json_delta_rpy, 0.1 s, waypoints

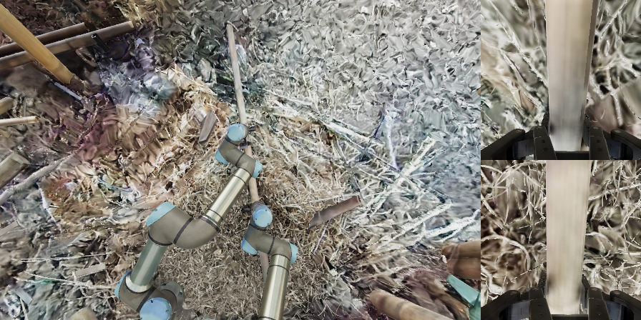R 602 6 46, 17 12 -98, -56 83 0, 41. L 947 236 42, 39 3 -92, -55 81 -20, 41. Camera 515 53 1327, 20 10 -97, 44 -90 0

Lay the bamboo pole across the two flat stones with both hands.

{"right": {"position": {"x": 1.0, "y": -1.0, "z": 22.2}, "rotation": {"roll": 0.0, "pitch": -0.5, "yaw": -0.1}, "grip": 0.01}, "left": {"position": {"x": 0.3, "y": 0.2, "z": 24.4}, "rotation": {"roll": 0.0, "pitch": -0.4, "yaw": -0.2}, "grip": 0.01}}
